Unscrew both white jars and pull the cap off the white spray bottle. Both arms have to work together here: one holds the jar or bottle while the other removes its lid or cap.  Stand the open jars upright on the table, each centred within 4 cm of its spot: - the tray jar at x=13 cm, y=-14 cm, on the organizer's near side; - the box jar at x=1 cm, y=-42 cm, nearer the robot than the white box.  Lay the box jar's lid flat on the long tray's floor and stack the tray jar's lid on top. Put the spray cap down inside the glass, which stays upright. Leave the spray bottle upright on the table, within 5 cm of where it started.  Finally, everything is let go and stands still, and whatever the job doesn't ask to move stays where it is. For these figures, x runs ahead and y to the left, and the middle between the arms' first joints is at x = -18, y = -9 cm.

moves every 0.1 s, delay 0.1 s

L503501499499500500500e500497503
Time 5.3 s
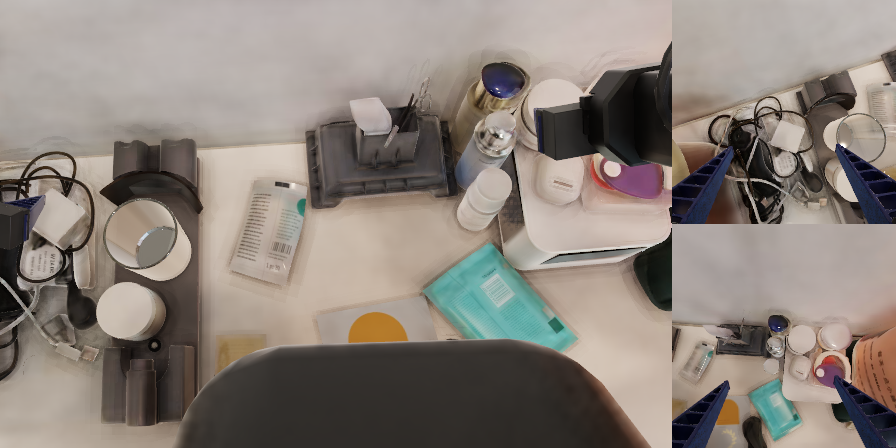C574 R550605305487583554598502520104e612559238 L419639298514583553597499477103e377583208

L509505495495499499500e501490510
L518510490490499499500e503480519
L524514485486498500500e507473528
L528517480484496501500e511469535
L529521474481495502500e516468539
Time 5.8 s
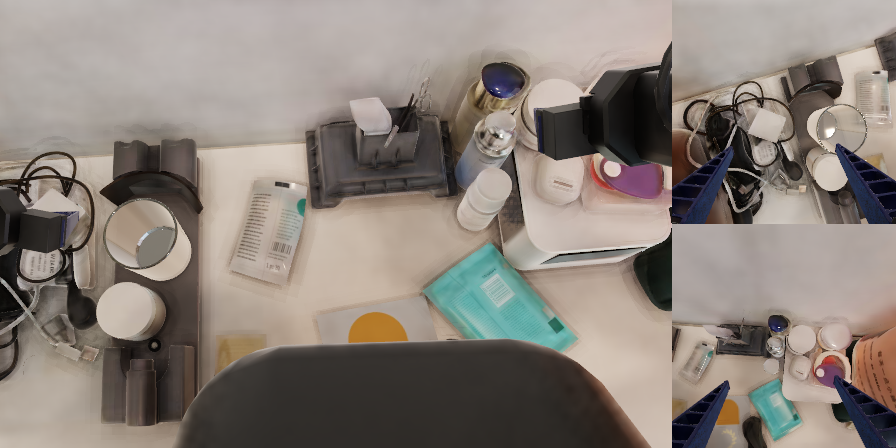C574 R550605305487583554598502520104e612559238 L427643294514591540598494481103e379575217

L528522469480494503500e520470542
L523521467481493505500e523474541
L518518468483493507500e525477537
L515516470485494507500e524483533
L510513476488496505500e520489525
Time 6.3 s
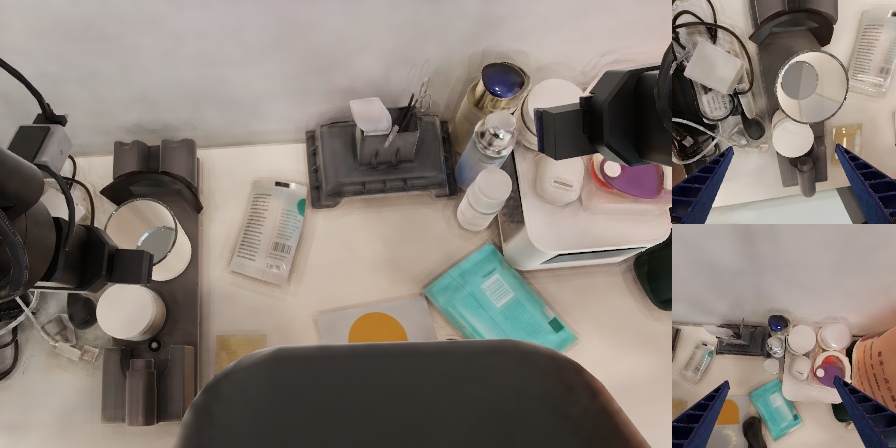C574 R550605305487583554598502520104e612559238 L440653278504600509600496496103e389561237

L505507486493498503500e512494514
L501503495498498502500e504498505
hold
hold
hold
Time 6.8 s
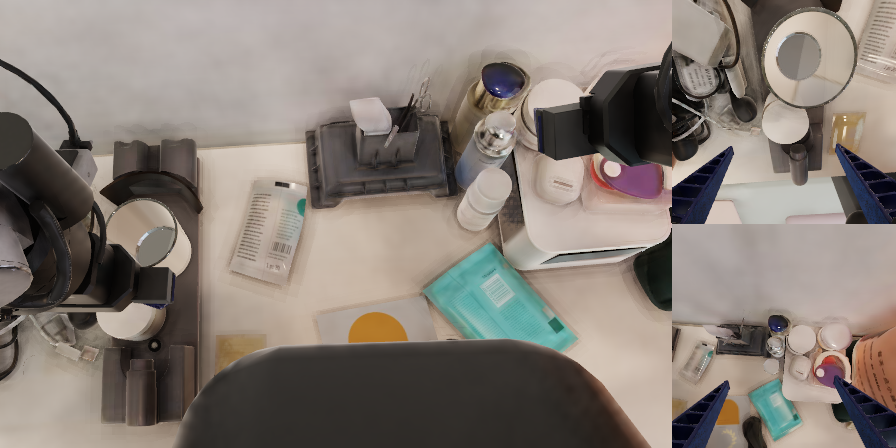C574 R550605305487583554598502520104e612559238 L443656273500600500600500500103e393559243

hold
R501502503e501501500
R502509512502500501500e502504500
R505519523504499502500e505508499
R509529529505498502500e507511497
R511536531505497501500e507512496
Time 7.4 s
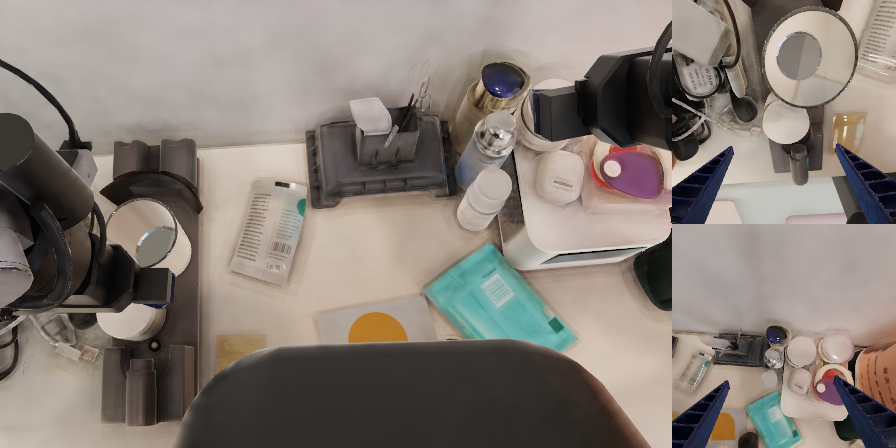C574 R550610312484579559598503522104e613561238 L443656273500600500600500500103e393559243

R512542528505495501500e508513495
R513545521506493501500e509514492
R512546513505493500500e508513491
R508543505504492500500e506510492
R505537499503492500500e505508492
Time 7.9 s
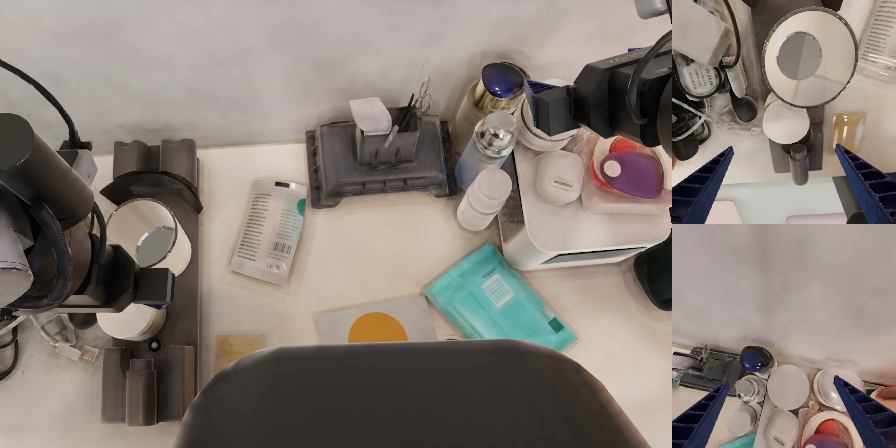C574 R555629325476571566594501533104e617567235 L443656273500600500600500500103e393559243

R503529496502494500500e504506494
R501518495500496500500e502503497
R501509497e501501498
R501503499
hold
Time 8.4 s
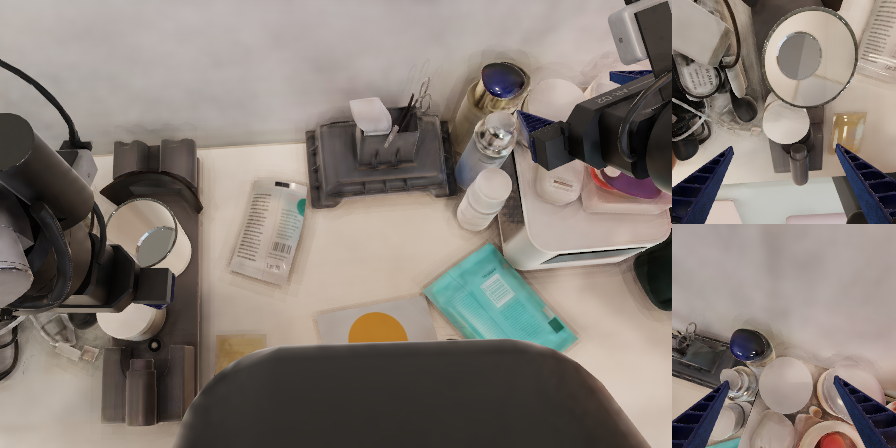C574 R556639324470570565591500541104e619570233 L443656273500600500600500500103e393559243

hold
hold
R501504501500495500468 L500506500500501500473
R500508503500489500468 L501512500500501500473
R503510504500489500480 L501514499499500499484
R503510504500489500500 L501514499
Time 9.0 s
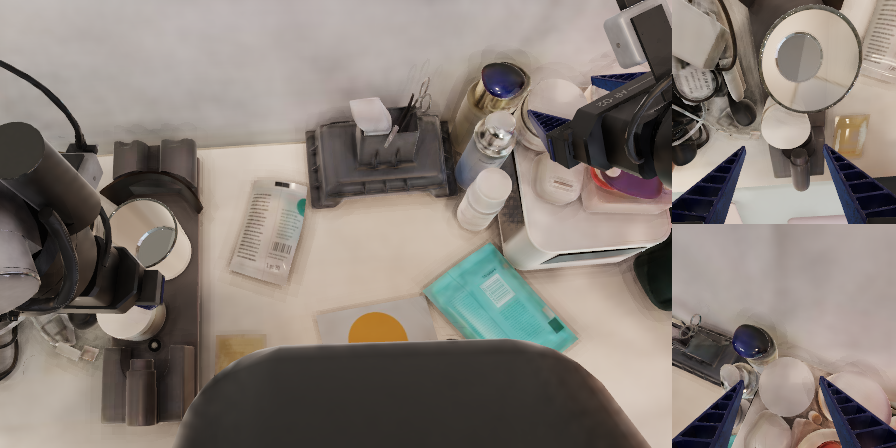C574 R556641324464569562586500551074e619570233 L443659273500600500600500499078e394559245

R502510503500490501500 L500515499
R502510502500495501500 L500515499
R502511501499498500500 L500515499
R500511500 L500514499500501500500
R500509500 L500511499
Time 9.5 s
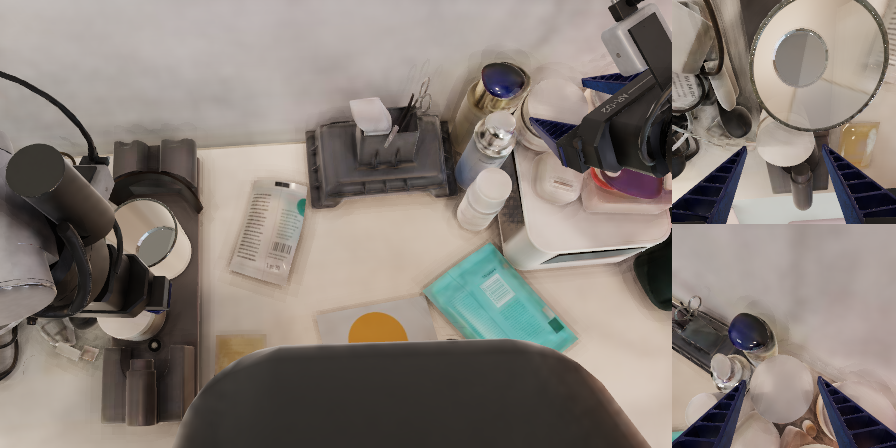C574 R556646325456569557579500561072e619571234 L443666273500600500600500498077e395561248

R500508500 L501508499
R499505500 L500505499
R500504500 L500503500
R500502500500499500477 L500502500500499500469
R500501500500499500477 L500501500500499500469
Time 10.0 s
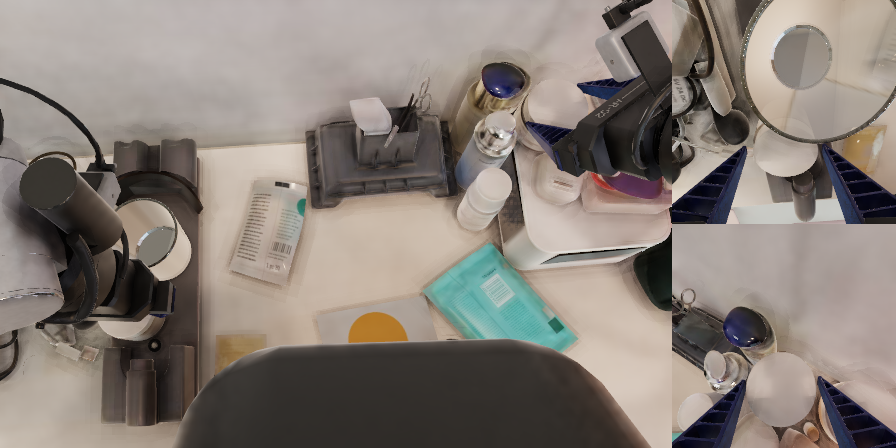C574 R556649325456569557579500562067e618571235 L443669273500600500600500498070e396561250

R500501500500500500486 L500500500500500500482
R499501500500500500487 L500500500500500500487
R499501499500500500487 L500500500500500500487
L500500500500500500487
R499495499 L500495500
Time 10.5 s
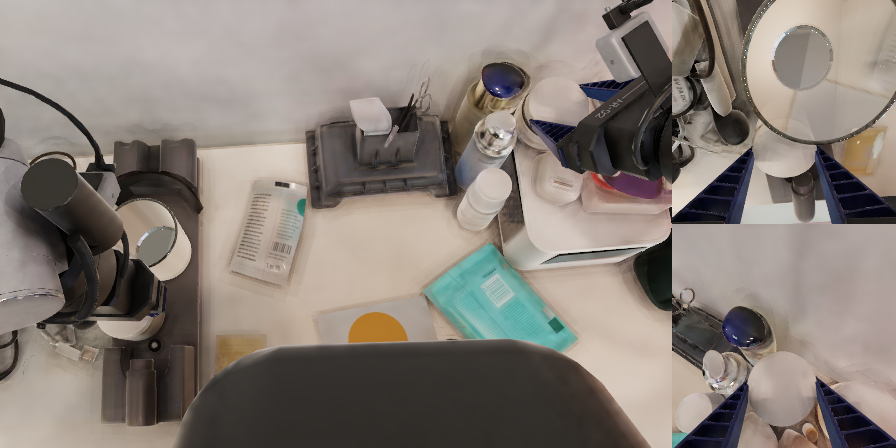C574 R556649326456569557579500562063e619571235 L443670273500600500600500498059e396561250

R500489499 L500491500
R499483500 L501488501
R498482500 L501488501
R498483500 L501488501
R497484498500501500490 L501488501
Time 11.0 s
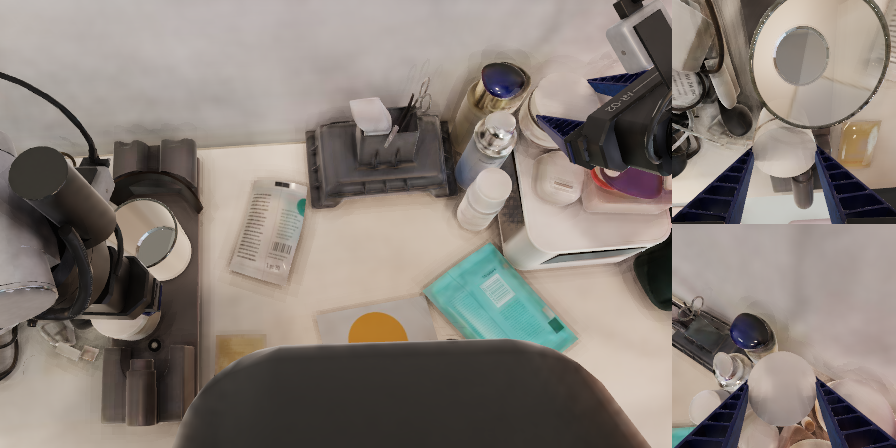C574 R557644325456570556579500562063e619571233 L443665273500600500600500498059e395560248

R497484497499502499490 L501488501
R496486493499503499490 L501488501
R495488491499504499490 L501488501
R495490489499504498490 L501488501
R494489490499504498490 L501488501
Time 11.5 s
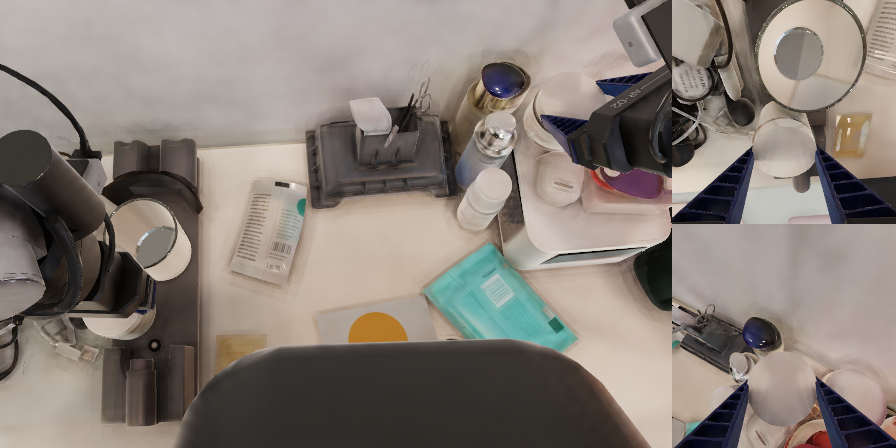C574 R556638321461572557583501556063e619570230 L443659272500600500600500498059e394559245

R494490489498504499490 L503488500
R495490489498504499490 L504489499
R496491492499503499490 L505492498
R496492494500502499490 L504494497
R497494495500502499490 L504495497
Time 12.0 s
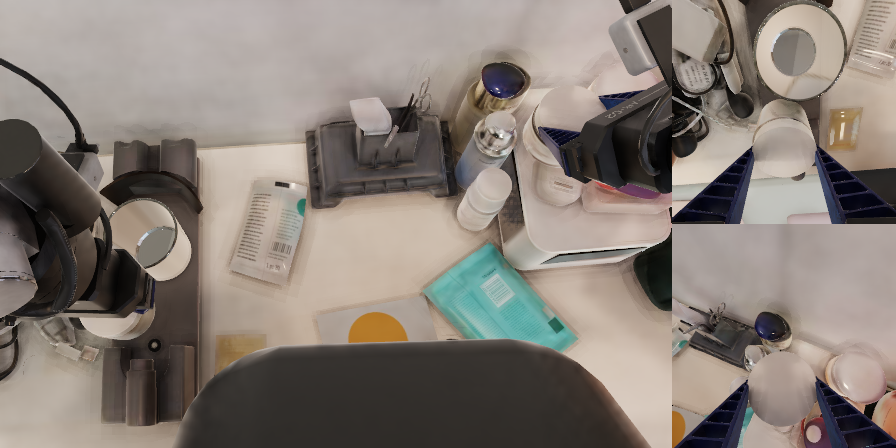C574 R554635316467576556587501549063e619569229 L444655271500600500600500498059e394558243

R497494495500502499490 L504496498
R497494496500502499490 L503497498
R497495496500501499490 L503497498
R497495497500501499490 L503497498
R497496497 L503497498
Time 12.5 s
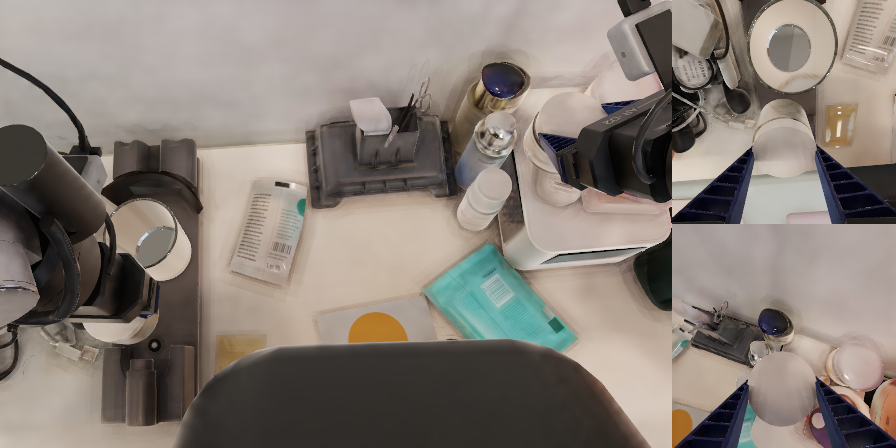C574 R554633313470577557589501546063e619569229 L446653270500600500600500498059e394557243

R497496497500501499490 L502497498
R498496497 L502497498
R498496498500500500490 L502498498
R498496498499501500490 L503498499
R498496498 L503498499
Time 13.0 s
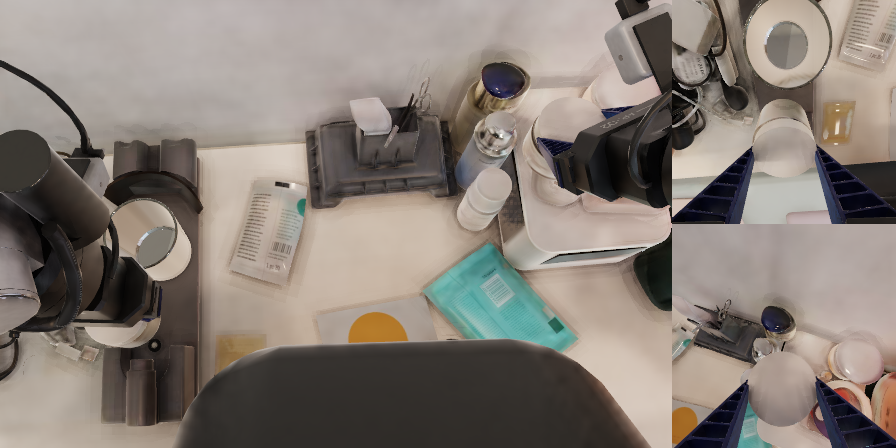C574 R553632311472578556590501544063e619568230 L447652269500600500600500498059e395556243

R497496498500501500490 L502497499
R498497497 L502497498
R498496498500501499490 L502497499
R498496498 L502498499
R497496498 L502498499
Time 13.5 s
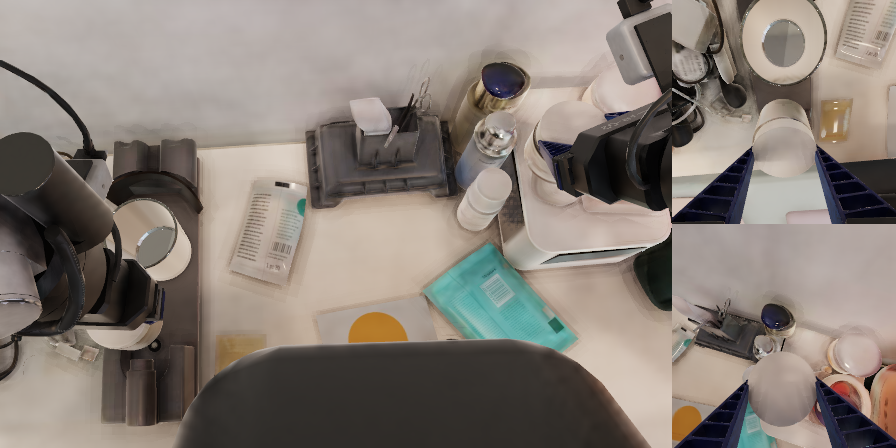C574 R553631310474579556591501541063e619568230 L448651269500600500600500498059e395556243

R498497498500501500490 L502498499
R499498499 L502498499
R498498500
R498498500
R498498500
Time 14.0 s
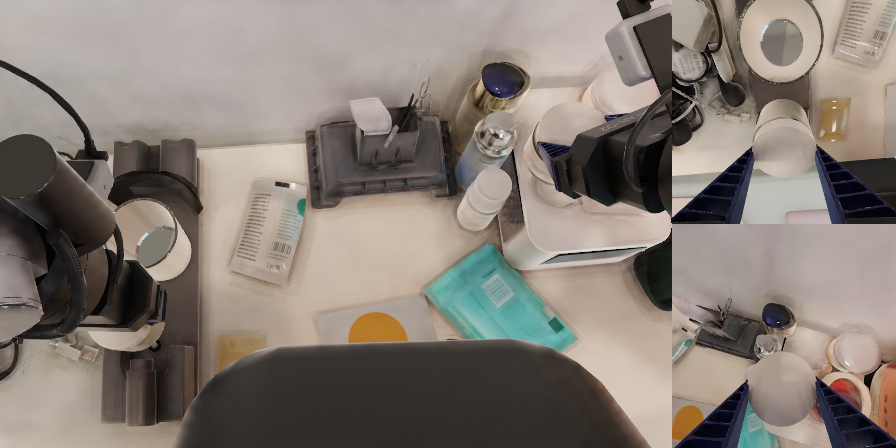C574 R553630309475579556592500540063e618568230 L448651268500600500600500498059e395556243

hold
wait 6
R497501500500499499490e499499504
R486505500500496498490e496496513
R472509500500493497490e491492526
R459514496499490496490e485490538
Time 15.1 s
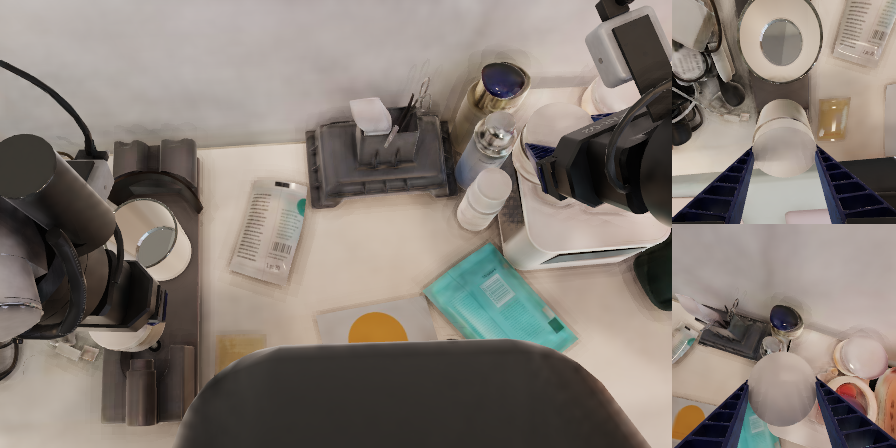C574 R548631309474579555590499544063e616566235 L448650268500600500600500498059e395556243

R449519491498486495490e478490546
R441522485498484496490e472492550
R437525478498483497490e466495551
R437526470497482498490e462498549
R440526463496483499490e460501544
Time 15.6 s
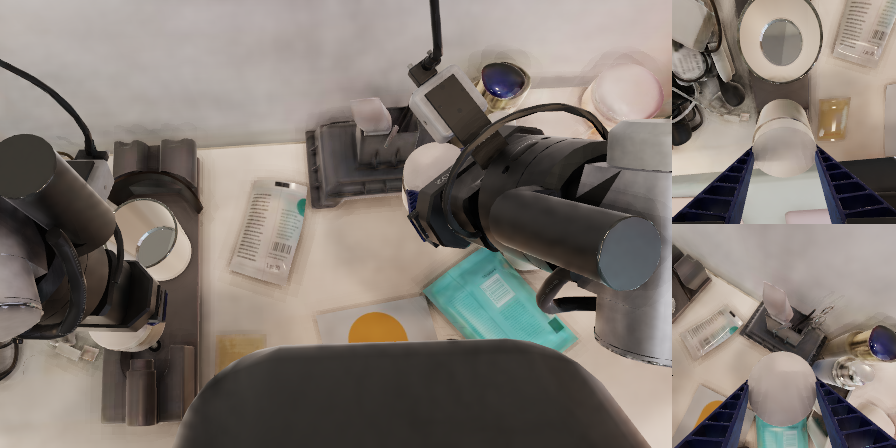C574 R520641301467583546576495565063e602562258 L448650268500600500600500498059e395556243

R446524461496484500490e460504538
R456520462496486501490e465505529
R468515468497490501490e473505520
R482509479498494501490e484504512
R494504492e495502504
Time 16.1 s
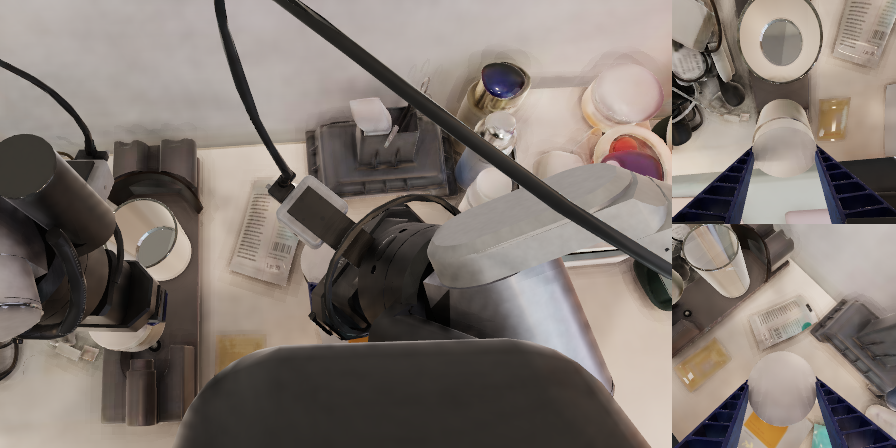C574 R497651283457585532558499581063e585564273 L448650268500600500600500498059e395556243

hold
hold
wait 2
R500506501500498501490 L505502498
R500512502500497503490 L510504496
R501515502500497503490 L512505494
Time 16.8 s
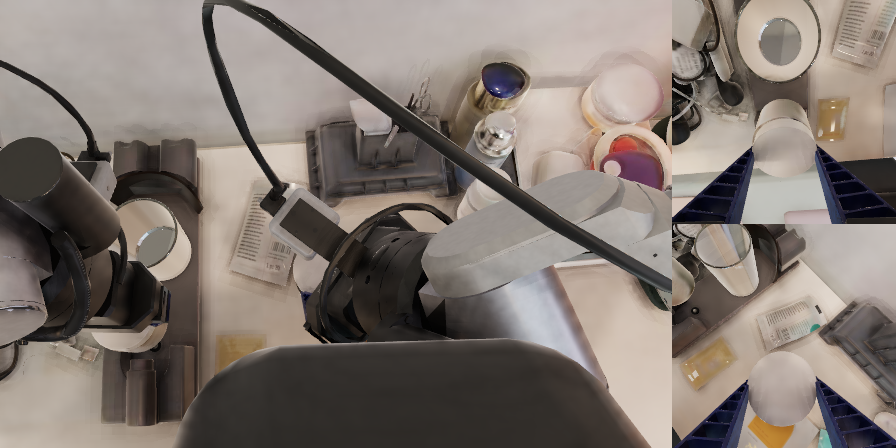C574 R496653282454584530556500583063e584566275 L450651268500600500600500499059e396555244

R502516501500497503490 L512505494
R502515502500497503490 L512505495
R502515501499497503490 L512505495
R501514502500497503490 L511505495
R502514503502498504490 L511505495
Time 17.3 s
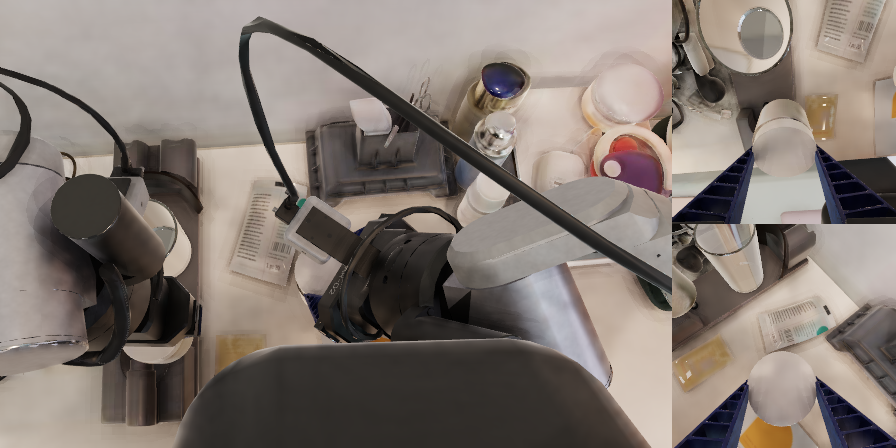C574 R496660283447581527550503587063e589573275 L456653265500600500600500499059e402553249

R502515503502498505490 L512506495500502500490
R502516500502498505490 L512507494
R501515502503498505490 L512506494
R501515500502498505490 L511506495500502500490
R502515501503499503490 L511507495500503500490
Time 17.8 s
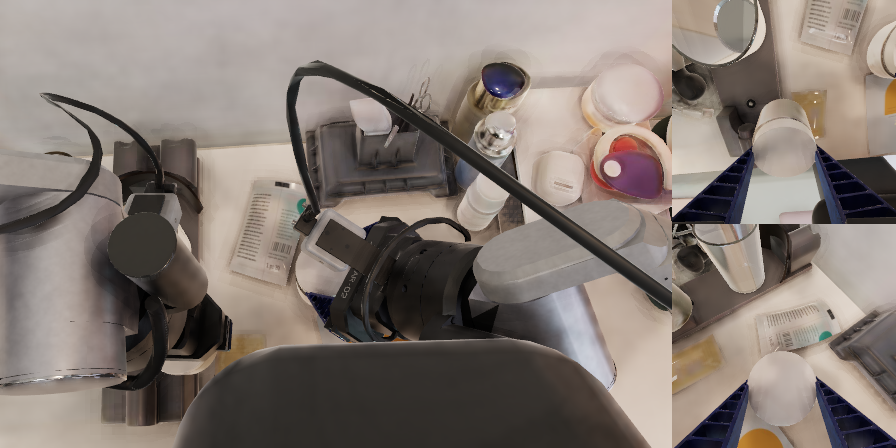C574 R495667285438573529545503589063e595583274 L462656263500600500600500497059e408551253

R503516502504501502490 L511508495500504500490
R502516501503501502490 L511507495500504500490
R501513499 L510508495499504499490
R501509500 L510509495500504499490
R501505500 L509510495500504500490
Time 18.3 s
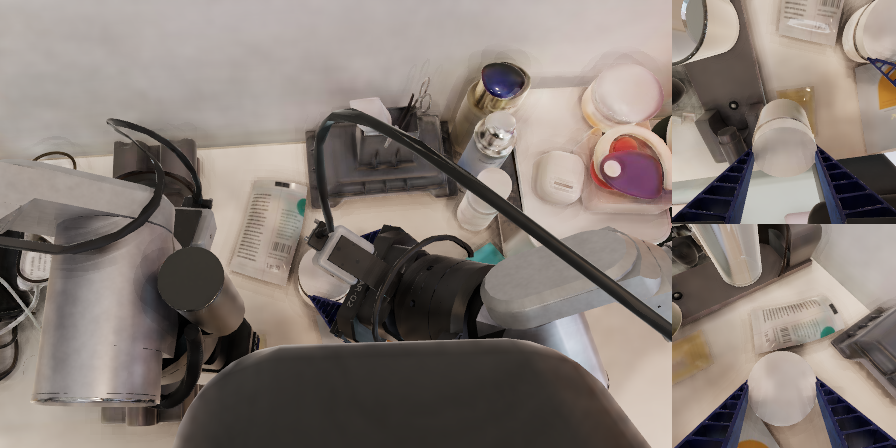C574 R496674285436570532545500589063e598593273 L468660261500600500600500491059e415550258

R501504500 L509510495500505500490
R500502500500501500517 L508511496500504500490
R500501501500501500517 L507512497
R500500500500500500512 L505513497
L503514498
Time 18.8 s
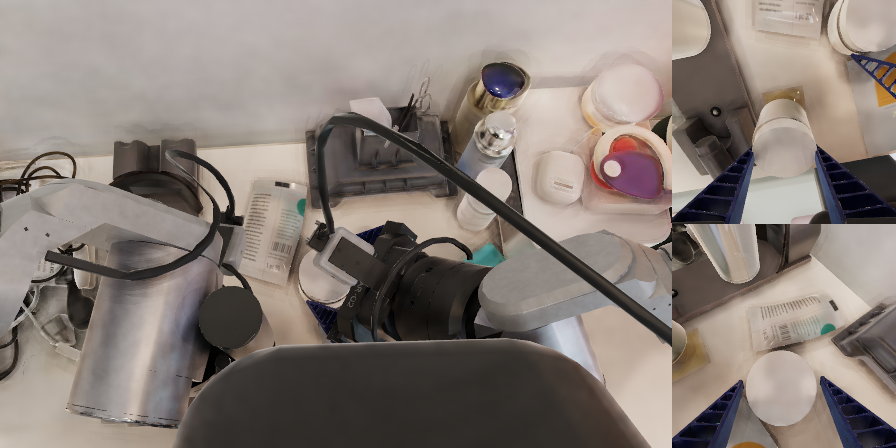C574 R496675285436570532545500589077e598595272 L472665259500600501599500485059e423551263

L503514498
R500502501504503506500 L501511499e502511510
R500505501507507511500 L500508499e498512508
R503510497506508513500 L501505499
R502509497507507513500 L501503500
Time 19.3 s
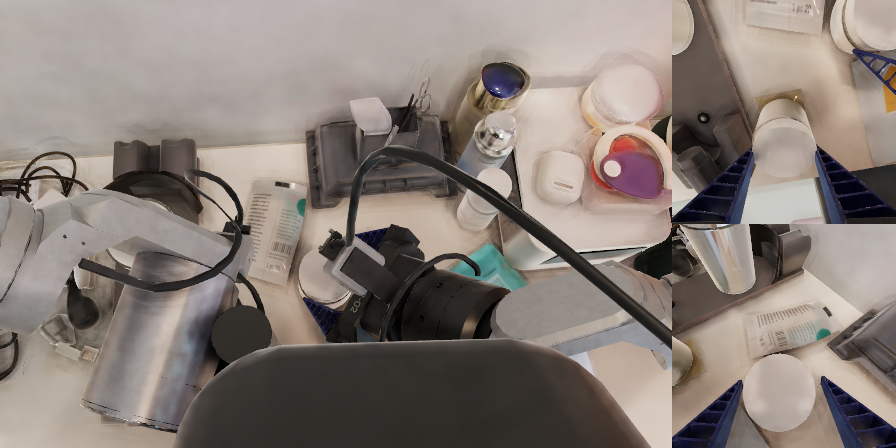C574 R495675286430559541550499587078e602604267 L473670258500600500599500486059e425555267

R505511498507507512500 L500502501500501500518
R503510498508507513500 L500501500500501500518
R504510498508507513500e501527480 L500501500499501500513
R504511498508506512500e492518497 Le494508503
R503510497505503506500 Le494507503
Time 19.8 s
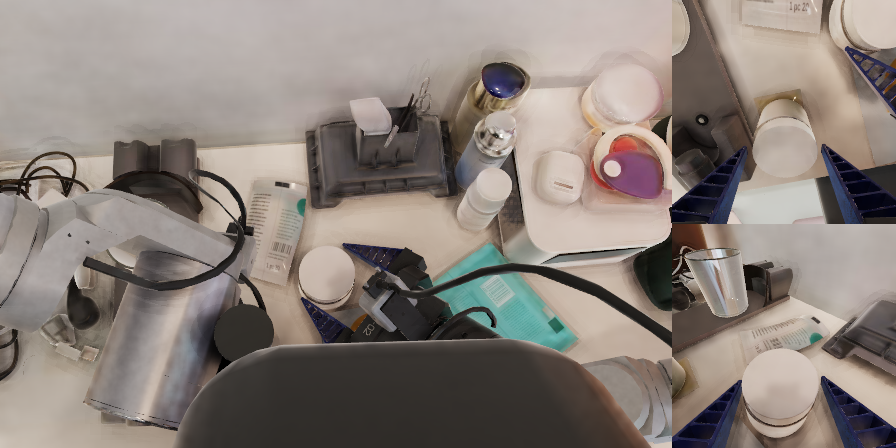C574 R496677286424532557560500580078e607621253 L473671258500600500599500484076e425556268

R502507498
L500497500
L500495500
R501501500499500500472e495493513 L500490500
R500501500499500500472e493492517 L500487500
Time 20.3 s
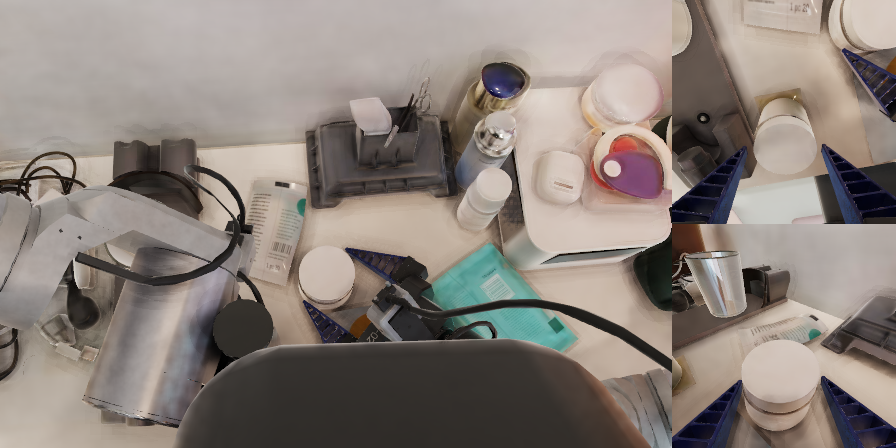C574 R496680285424528559562501579073e606624254 L473669258500600499599500485076e423557268

R499499500501499499484 L501486501
R499499500500499500486 L500487501
R500499500500500500486e493494513 L500488501
R501499501501500500486e491493516 L501492501
L501496501
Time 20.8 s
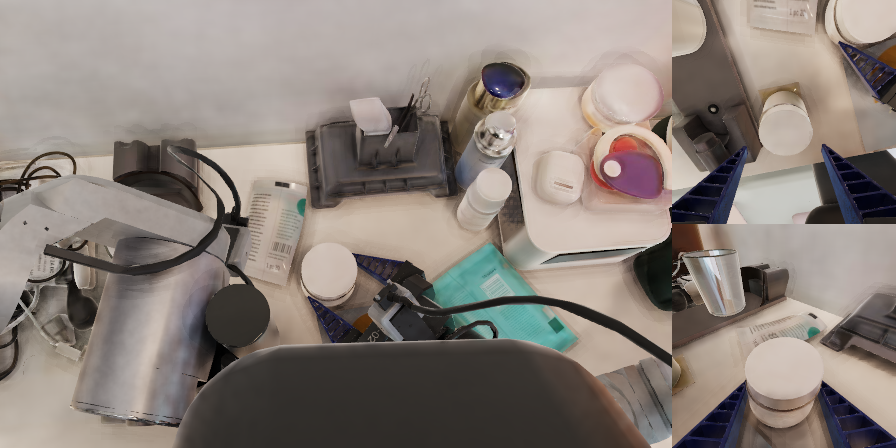C574 R496680285424528559562501579065e603621260 L473663258500600499599500484076e421554265

Le497504501
R498496500 Le497504502
R497492500
R496491499e493494511
R497493500e492493513
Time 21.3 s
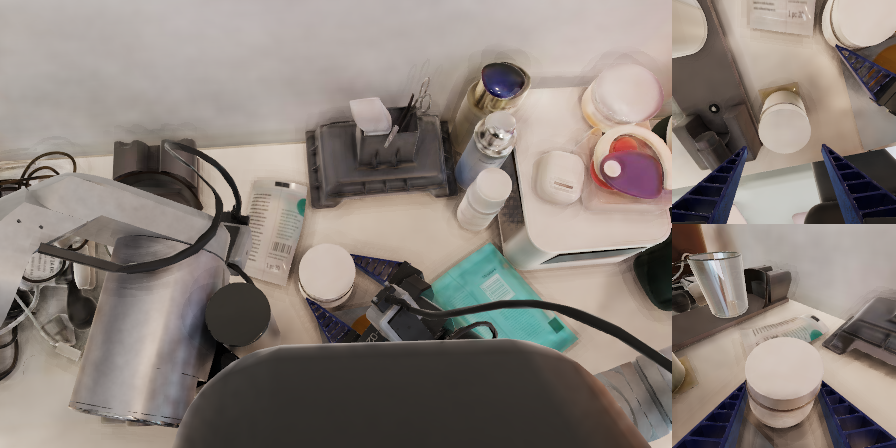C574 R496678285424528559561500579065e601620262 L473662258500600500599500484076e420554265

R496496498
R495496498
R495495498
R495495499
R495495499e493499507
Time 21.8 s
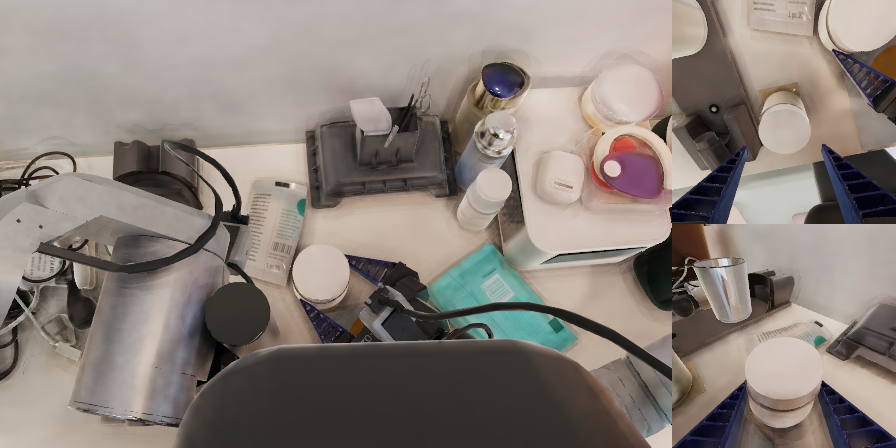C574 R494677284424528559561500579065e598619266 L473662258500600500599500484076e420555265

R495495499e493499507
R496497498
R497498499
R497497499
R497496499
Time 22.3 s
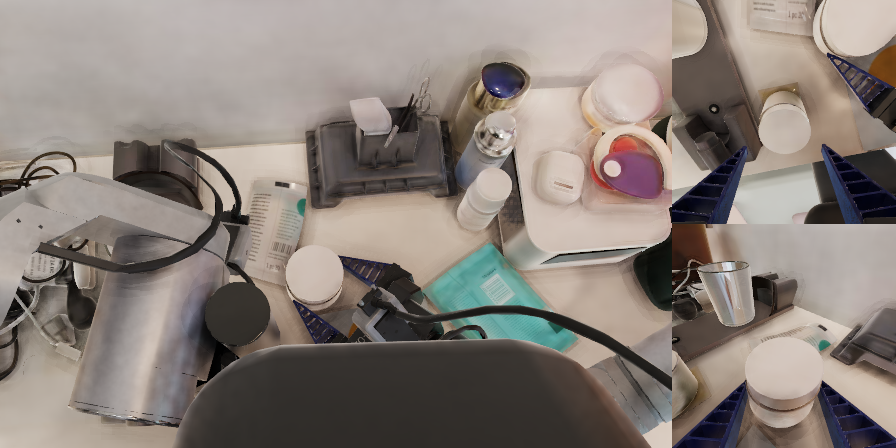C574 R493675284424528559561500579065e596619267 L473662258500600500599500484076e420555265

R496496500
R496496500
R496495500
R496496499 Le497504502
R496496500 Le497505502
